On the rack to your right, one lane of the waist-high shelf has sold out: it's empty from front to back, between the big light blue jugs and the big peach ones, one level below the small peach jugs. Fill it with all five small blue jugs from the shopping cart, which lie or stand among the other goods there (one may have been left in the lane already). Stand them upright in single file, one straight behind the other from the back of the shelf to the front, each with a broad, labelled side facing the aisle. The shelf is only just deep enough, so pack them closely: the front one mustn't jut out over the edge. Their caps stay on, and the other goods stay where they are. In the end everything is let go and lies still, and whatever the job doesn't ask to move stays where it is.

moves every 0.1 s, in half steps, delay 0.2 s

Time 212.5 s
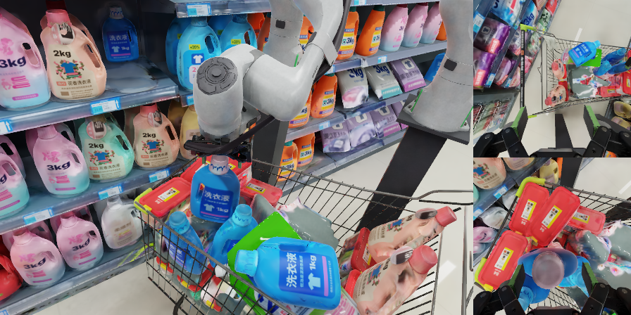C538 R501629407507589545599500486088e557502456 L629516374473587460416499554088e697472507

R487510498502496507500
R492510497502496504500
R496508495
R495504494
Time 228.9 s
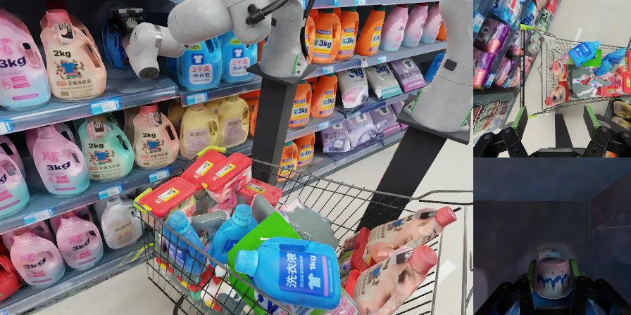C538 R392578575454465582588498548053e507539466 L629516374473587460416499554088e697472507

R490510503498500506536
R492508501498500503536
R493508502496500502536
R496518502494500498525
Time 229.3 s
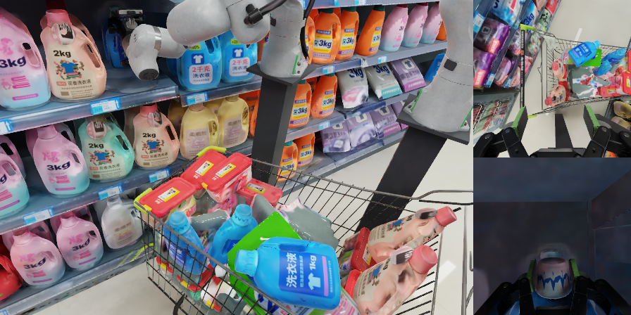C538 R391577575455462581587499548062e506539467 L629516374473587460416499554088e697472507

R500532500491500496513
R501538498491500496500
R501540498489498495500
R503538500489500495500
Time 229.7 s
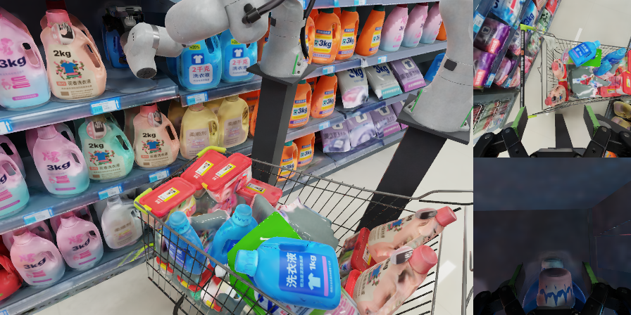C538 R391575575456460580587500548088e505539467 L629516374473587460416499554088e697472507

R503530502491500496500
R503518502494500498500
R502508504
R500502503
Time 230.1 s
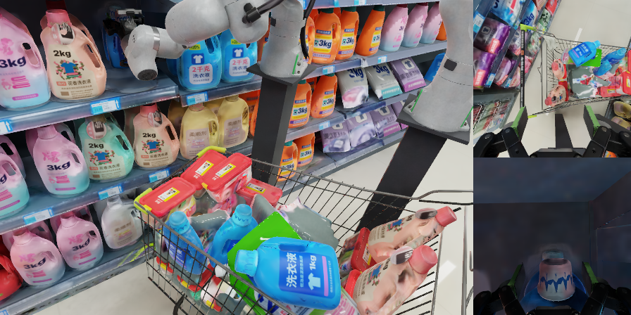C538 R391579574454464581587500549088e505539467 L629516374473587460416499554088e697472507

hold
hold
hold
hold
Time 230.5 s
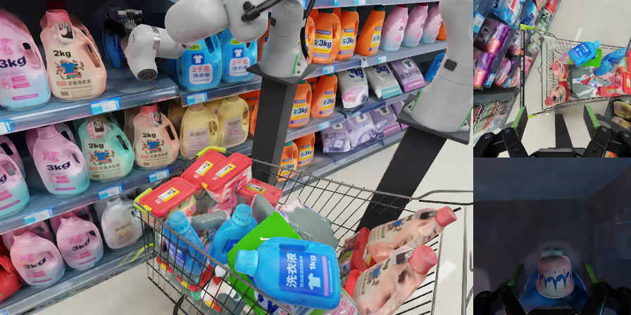C538 R391580575455465582587501549088e505538467 L629516374473587460416499554088e697472507

R518498476
R534496450
R550494425
R566488410
R577484408
R582484414503506500500
R583482420503508500500
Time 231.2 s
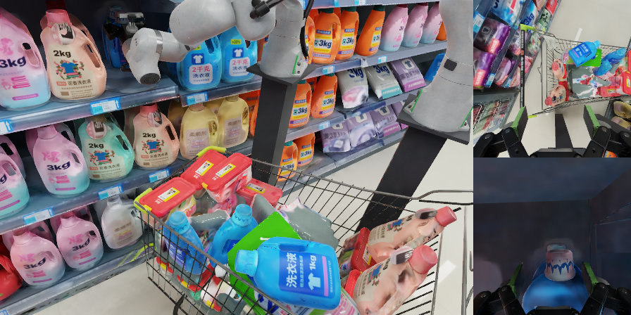C538 R395581563452465580585501552088e511535463 L629516374473587460416499554088e697472507

R581482426503510500500
R580482427503510500500
R581484430501510498500
R581484430501510498500e583480474
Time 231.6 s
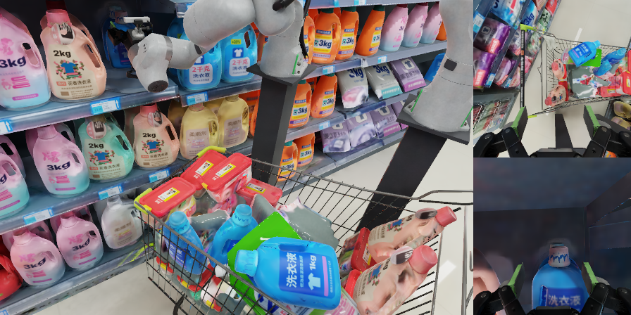C538 R403580549451465580585501552088e521529458 L629516374473587460416499554088e697472507

R581484430500510500500e588480475
R579482429498508499500
R579482429500508497500
R579482432495508496500
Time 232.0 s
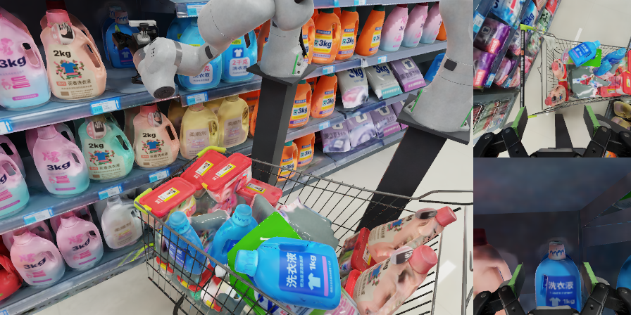C538 R411579536452466581586501552088e531525455 L629516374473587460416499554088e697472507

R580484435490510493500e583454491
R579484436486510492500e582448496
R580484435483508490500
R577482435481508489500
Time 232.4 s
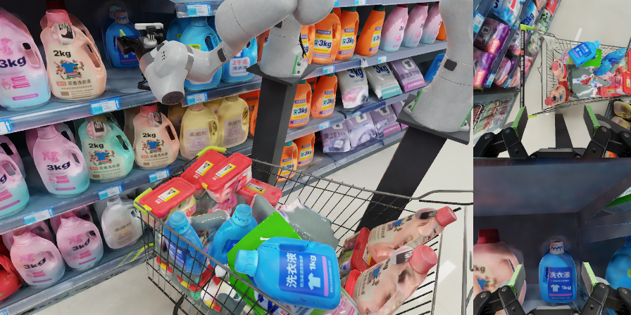C538 R419579524451471582586501552088e541519453 L629516374473587460416499554088e697472507

R576484437478508486500
R576490439476510485500
R575498441472510484500
R576504444472510484500
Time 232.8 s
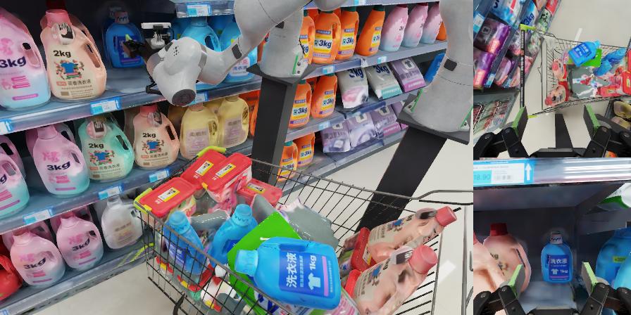C538 R428579510448482584585501553088e549510454 L629516374473587460416499554088e697472507

R577514445473510483500
R579522446475508484500
R580530445475508484500
R580536445475508484500
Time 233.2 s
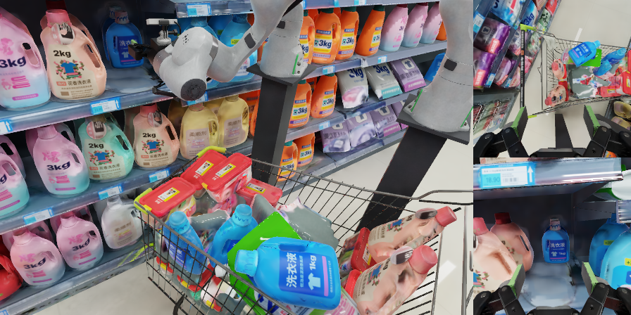C538 R435581499448498585585503552088e554499457 L629516374473587460416499554088e697472507

R579538446476508485500
R576538444476506485500
R574538443476506485500
R572538439475506484500
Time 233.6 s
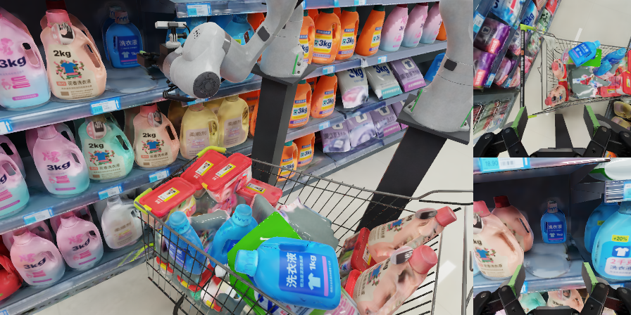C538 R444587489448513584585505552088e557491461 L629516374473587460416499554088e697472507

R570540435475504484500
R568542433475504484500
R568546433475504484500
R567548435475504484500
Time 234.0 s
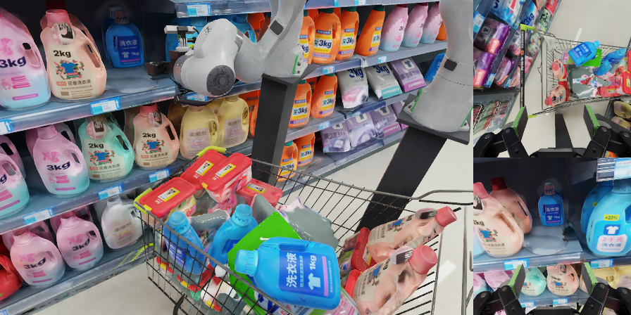C538 R453592478449528581585506552088e558486464 L629516374473587460416499554088e697472507

R567548435475504484500
R567548435475502484500
R567548435475502484500
R569548436475502484500
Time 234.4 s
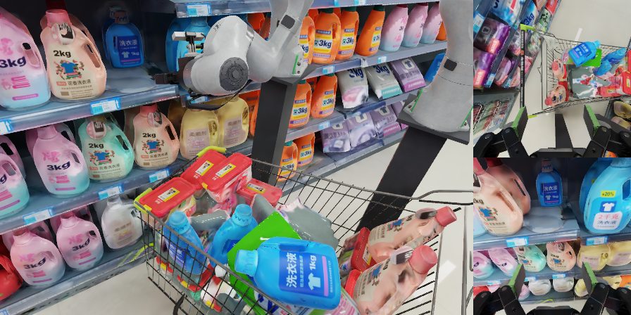C538 R461598467451542576585507552088e558482466 L629516374473587460416499554088e697472507

R570550435476504485500
R569550436476504485500
R569552436475504487500
R568554438475504487500
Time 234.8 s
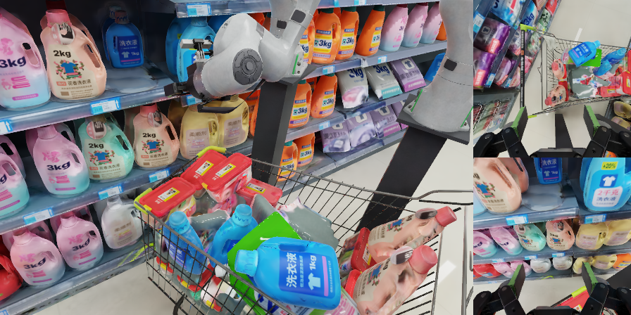C538 R469604456453555569585508552088e558479468 L629516374473587460416499554088e697472507

R568554438475504487500
R568554438476504485500
R566554439476504485500
R566556439477504484500
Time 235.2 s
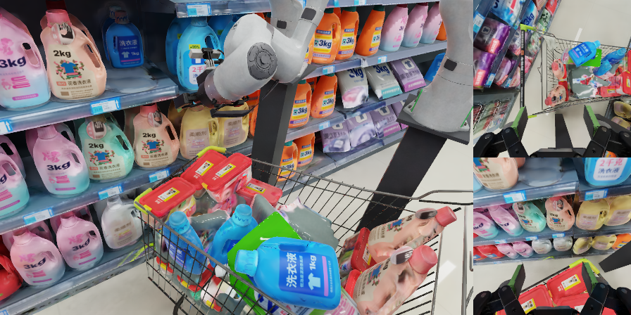C538 R478610444455567559585510552088e559478469 L629516374473587460416499554088e697472507

R565556441477504484500
R565558441477504484500e507516490
R564558443477502484500e508518489
R564560443477502484500
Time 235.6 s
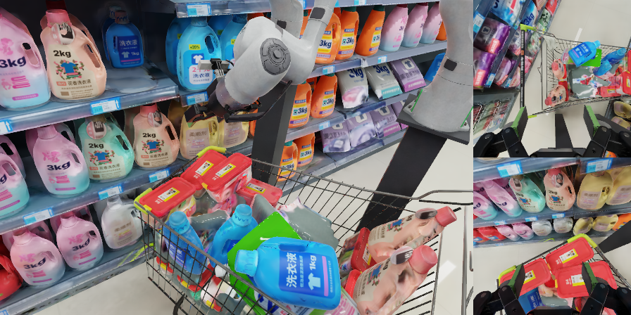C538 R486615432459578548584512552088e559478469 L629516374473587460416499554088e697472507

R564560443479500485500
R564562443480500483500
R561564443480500483500
R560566442480500483500
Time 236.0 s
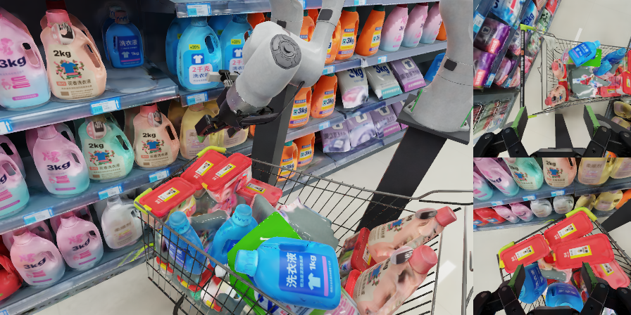C538 R495621421464586536585514551088e559478469 L629516374473587460416499554088e697472507

R557570442480498483500
R556572444482498484500
R556576444482496484500
R554580446483496485500
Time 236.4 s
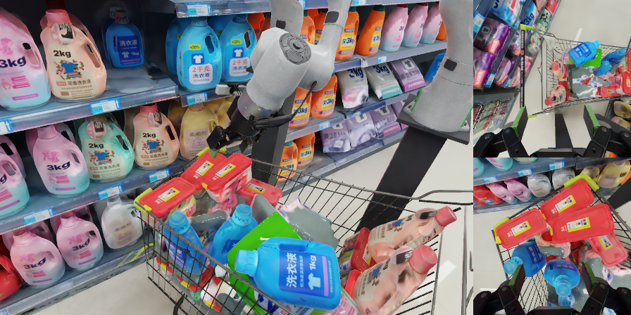C538 R504625409470593522585516550088e558479468 L629516374473587460416499554088e697472507

R552586446483496485500
R548588451486496485500
R539586459489496487500
R532582469493496490500
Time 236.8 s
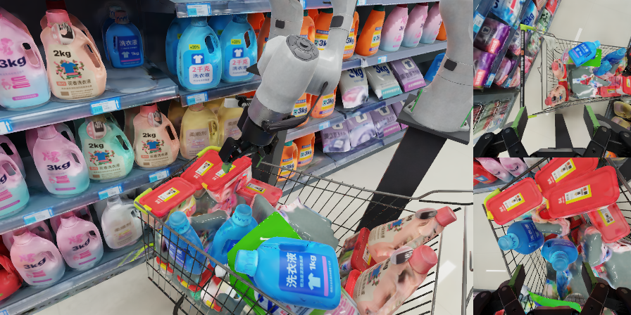C538 R513629398476597508585517550088e557481467 L629516374473587460416499554088e697472507

R523574482496498492500
R520572490498498493500
R518568496500498493500
R518568499502498494500
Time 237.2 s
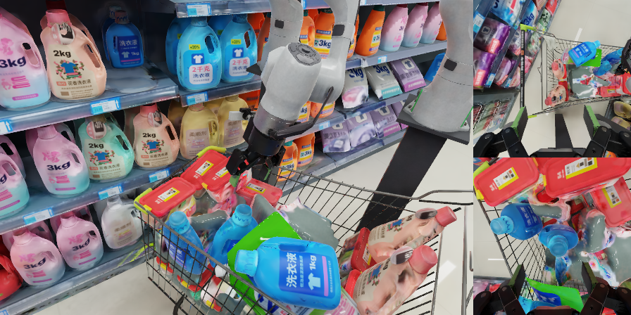C538 R517632391479598501585518550088e556484465 L629516374473587460416499554088e697472507

R516566502502500494500
R515566503502500494500
R514568505502498494500
R515568506502498494500
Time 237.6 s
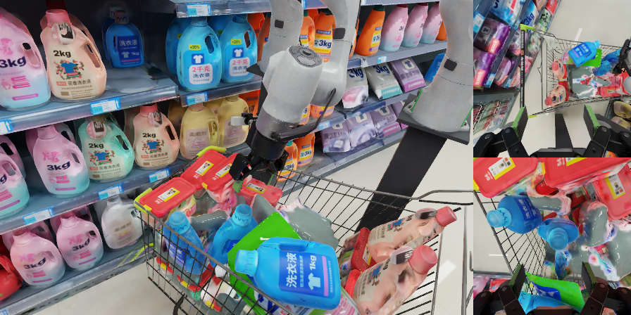C538 R519633388481598497585518550088e555485464 L629516374473587460416499554088e697472507

R513568509504498495500
R511566513505500496500
R507564518508500496500
R506562519508500496500
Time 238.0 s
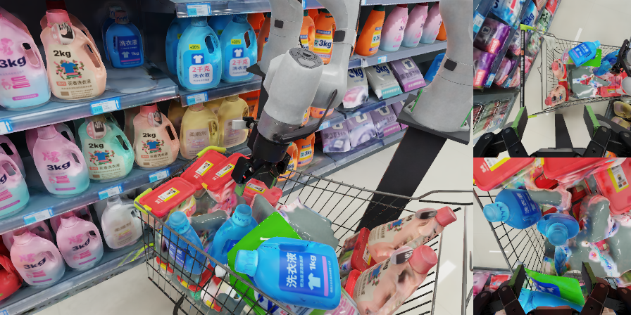C538 R520635386482598495584518551088e554486463 L629516374473587460416499554088e697472507

R505560521508500496500
R505560521508500496500
R503556520507500498500
R501546518506500499500
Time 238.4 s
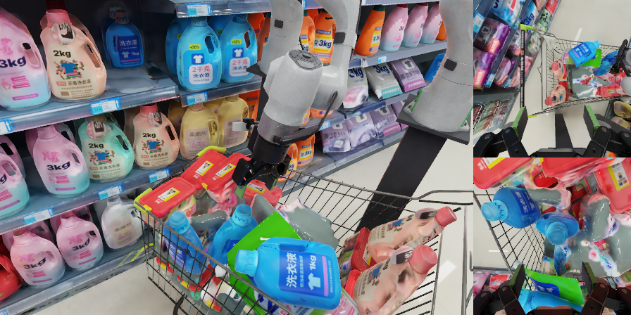C538 R520637387483598495584517551088e554488462 L629516374473587460416499554088e697472507

R499530512
R499512504
hold
R500490500
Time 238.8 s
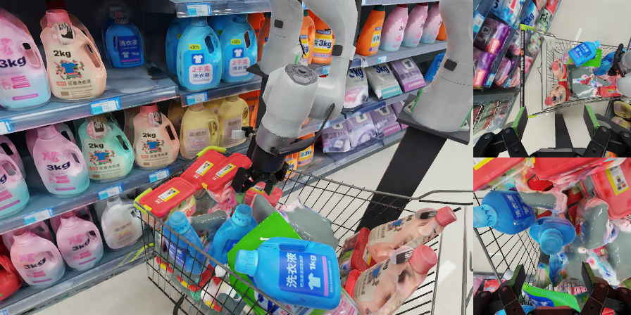C538 R521644389483599498584515551088e555491460 L629516374473587460416499554088e697472507

R500490500
R499490504
R501490506
R501492506
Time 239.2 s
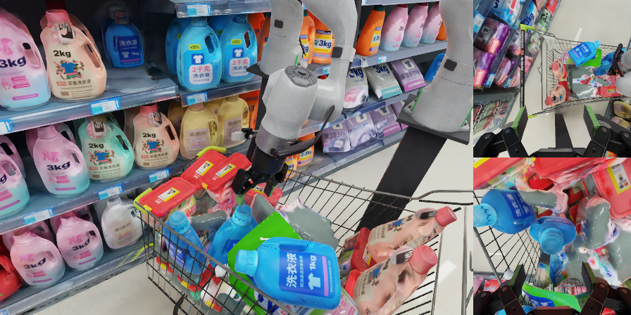C538 R521643388483599498584516551088e555492460 L629516374473587460416499554088e697472507

R501492506
R501492506
R500492507
R500494507
R500496510
R500498507
R501500506
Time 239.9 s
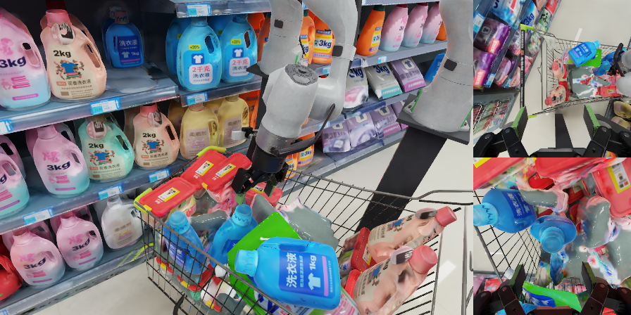C538 R521642388483599497584516551088e555491460 L629516374473587460416499554088e697472507

hold
hold
hold
hold
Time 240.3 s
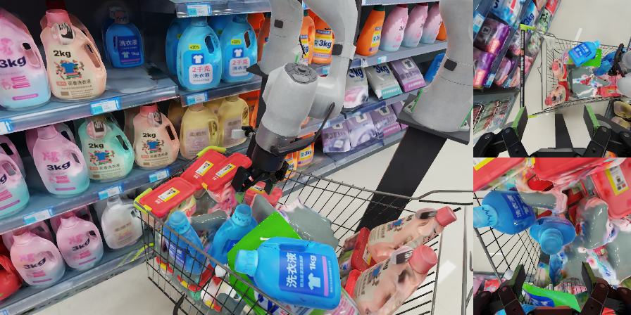C538 R521642389483599498585515551088e554491461 L629516374473587460416499554088e697472507

R490528500496498495500
R483552503494496491500
R482556501493496490500
R481568499494498491500
R486572492495498494500
R495572486
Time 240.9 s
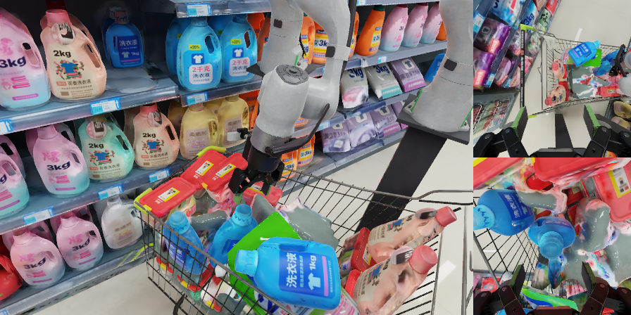C538 R518646391487599496584513553088e550493460 L629516374473587460416499554088e697472507

R500570480
R499564477
R498558476
R496552478
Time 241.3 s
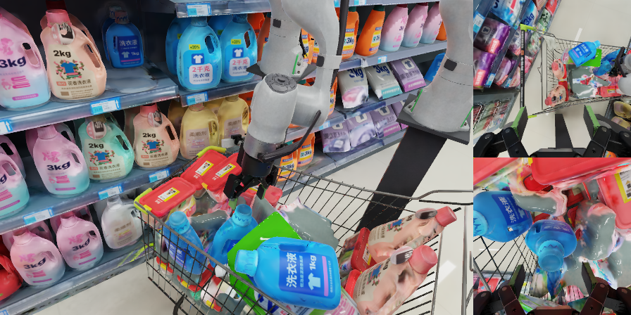C538 R517652392488599495584512554088e547497458 L629516374473587460416499554088e697472507

R496548478
R496546478495502496500
R496544478
R497544480
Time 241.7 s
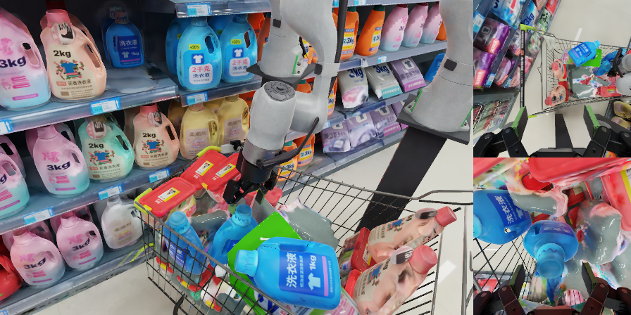C538 R517656391488599495583513554088e546500457 L629516374473587460416499554088e697472507

R497540480
R499536482
R500532483
R502528484
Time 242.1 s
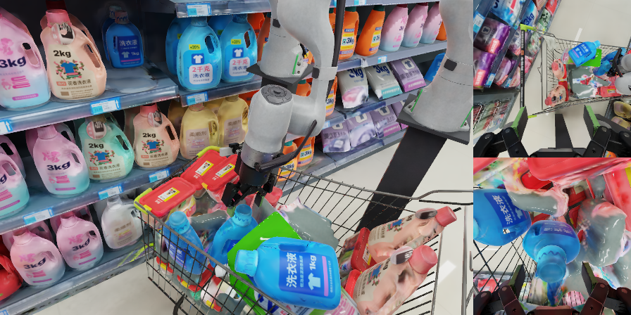C538 R516658391489599495584512553088e545502456 L629516374473587460416499554088e697472507

R502528484
R501526486
R498520489
R498512493
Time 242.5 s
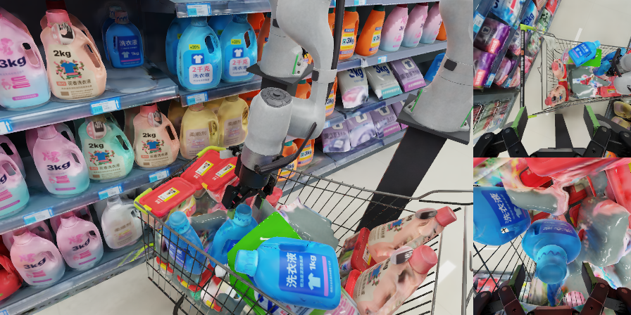C538 R517660390490599494584512553088e544504456 L629516374473587460416499554088e697472507

R500502497
R500496500
R502492501
R503492502
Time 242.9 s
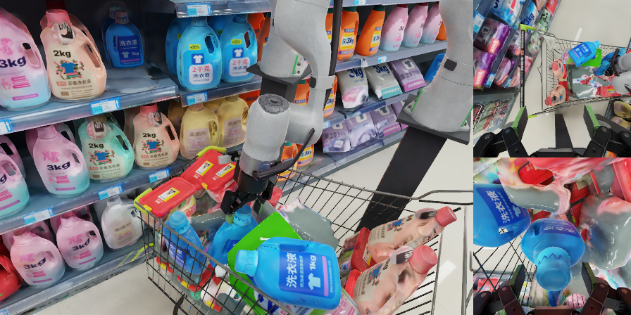C538 R516662388490599493584513553088e544506455 L629516374473587460416499554088e697472507

R502492504
R502494504
R502494504
R502494504
R502494504
R502494504
R502494504
R501494506
R501494506
R502496507
R502498507
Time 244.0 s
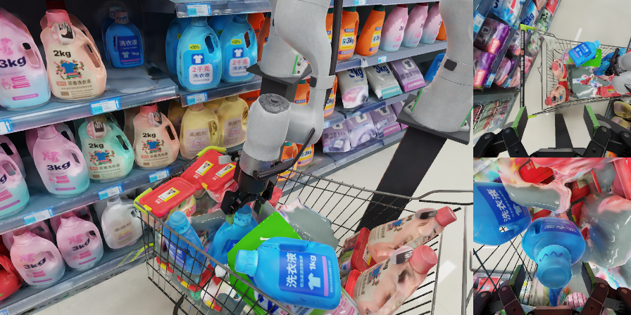C538 R516662388490599493584513553088e544506455 L629516374473587460416499554088e697472507

R501498506
R502500504
R500500503
hold
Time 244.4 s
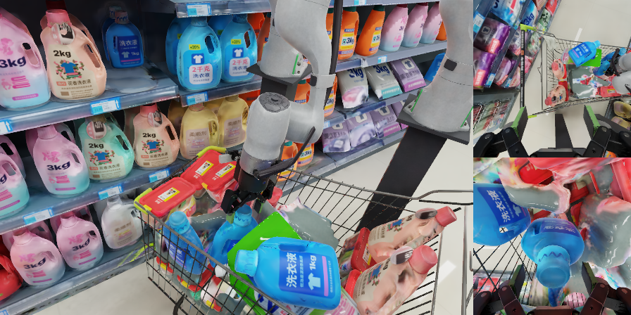C538 R516661389490599493584512553088e544506455 L629516374473587460416499554088e697472507

hold
hold
R500500500500498500460
R498500499500498500460
R498500499500500500460
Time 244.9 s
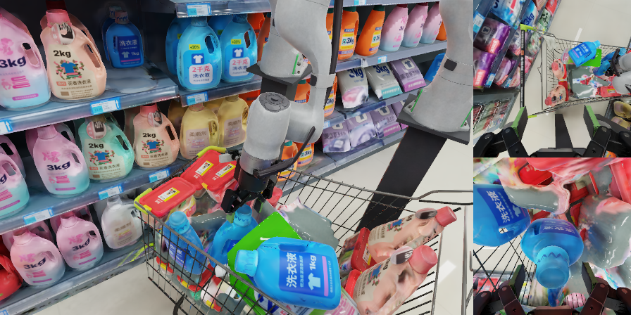C538 R517661389490599493584512553085e544505455 L629516374473587460416499554088e697472507

R498500499500500500460
R500502500500500500460
R500502500500500500460
R498502499500500500460
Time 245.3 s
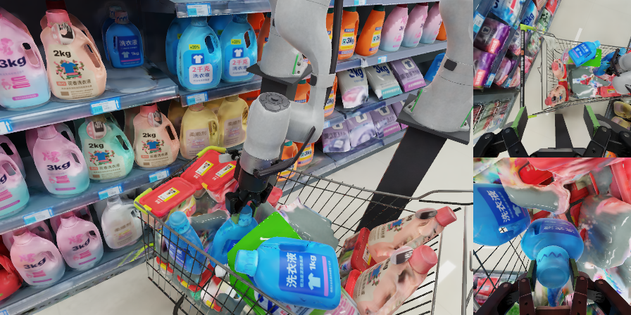C538 R517661389490599493584512553053e544505455 L629516374473587460416499554088e697472507

hold
R500472500501500498490
R502442501
R503398502504500495490
R503356502505500494490
R502322501503500492490
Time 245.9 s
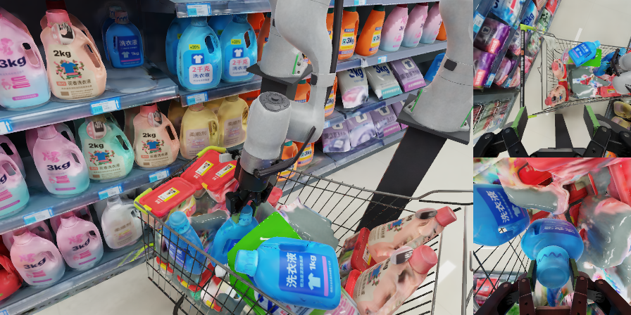C538 R517660389491599494584511553053e544502457 L629516374473587460416499554088e697472507

R499348502
R500346507502500494490
R499348509
R499340509504500495490
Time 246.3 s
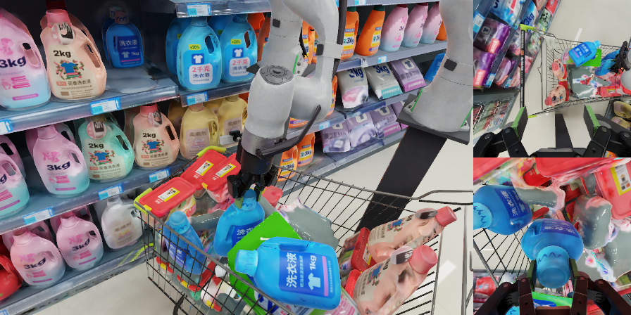C538 R518641388494600496584507553053e544489462 L629516374473587460416499554088e697472507

R500328507504498495490
R502318507504498495490
R502358507
R500358510501498498490
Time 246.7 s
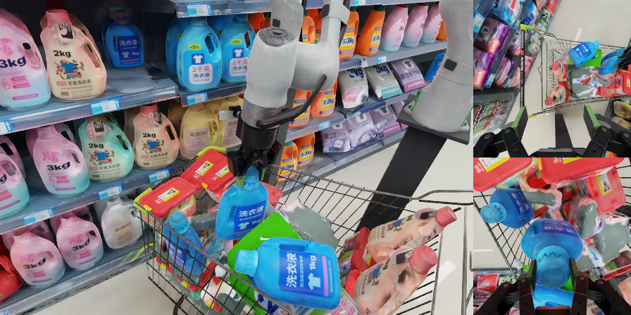C538 R517622389497600498585503553053e544477470 L629516374473587460416499554088e697472507

R495356511503498500490
R472352524505500504490
R451344536505500506490
R434368553507502510490
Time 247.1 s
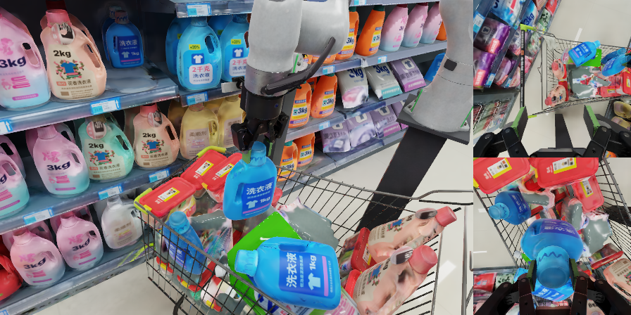C538 R520605392501600502585498553053e544466479 L629516374473587460416499554088e697472507

R427398566508502513490
R427426570508502513490
R429446570507502515490
R429454567508502516490
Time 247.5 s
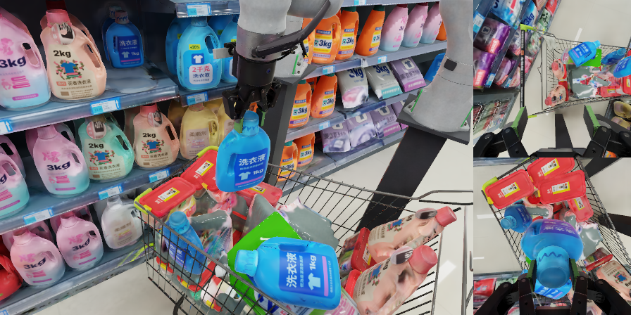C538 R511592402499600509585496553053e543459488 L629516374473587460416499554088e697472507

R428454564508502516490
R427450563508504516490
R427446563508506516490
R424444563508506516490
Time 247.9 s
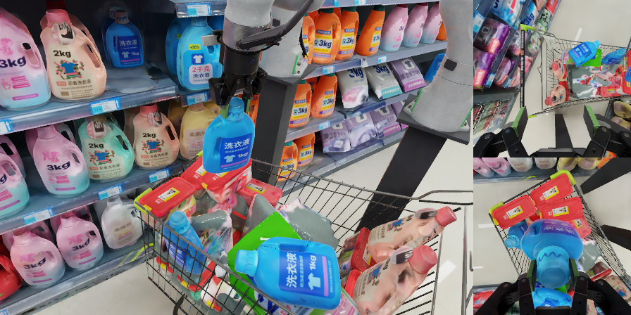C538 R503592415496599516585495552053e542456493 L629516374473587460416499554088e697472507

R424444563507506518490
R423444565507506518490
R423446565507506518490
R423446565507506518490
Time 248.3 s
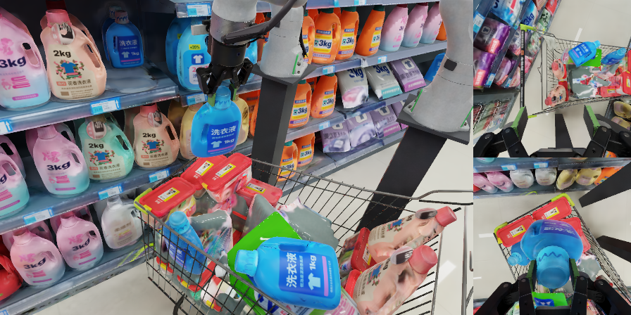C538 R495590427492597523586495551053e541454497 L629516374473587460416499554088e697472507

R420446565507506518490
R418446564507506518490
R418444564507506518490
R418444564507506518490
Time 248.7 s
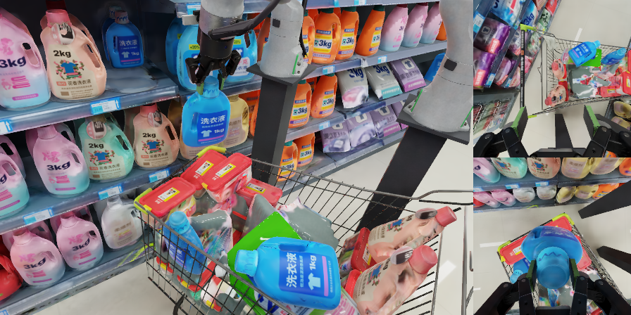C538 R486589439488595530587495550053e540452501 L629516374473587460416499554088e697472507

R417444566507504518490
R416446565509504519490
R414446566509504519490
R416446565509506519490
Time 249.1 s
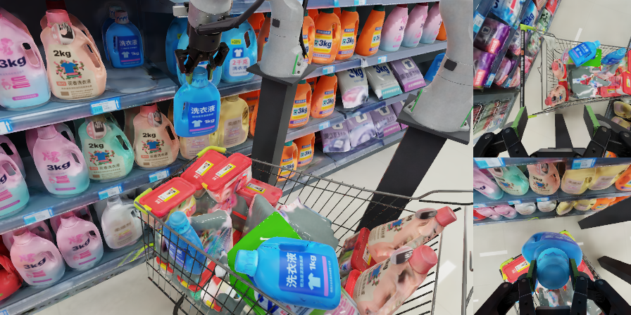C538 R478587451485592536587495549053e538451505 L629516374473587460416499554088e697472507

R413446565509506519490
R413444565509506519490
R412444567509504519490
R412444567509504519490
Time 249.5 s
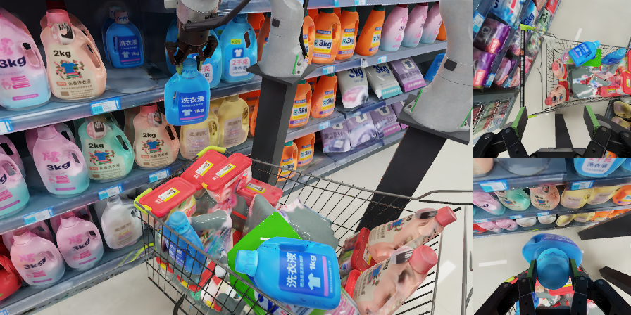C538 R470586463483589543588494547053e537450507 L629516374473587460416499554088e697472507

R412444567510504520490
R411444568510504520490
R411444568510504520490
R411444564510502520490
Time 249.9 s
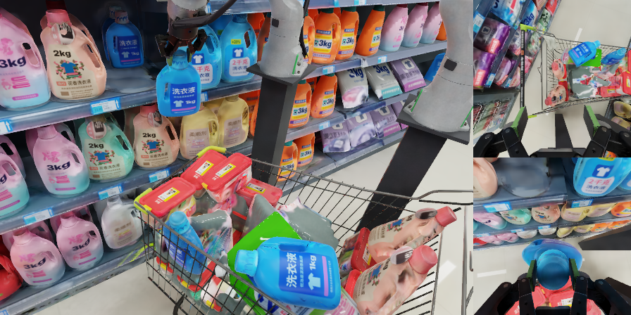C538 R461585475481585549589494545053e535450509 L629516374473587460416499554088e697472507

R416444558509502519490
R424446546507502518490
R431448537507502518490
R436448527505500516490
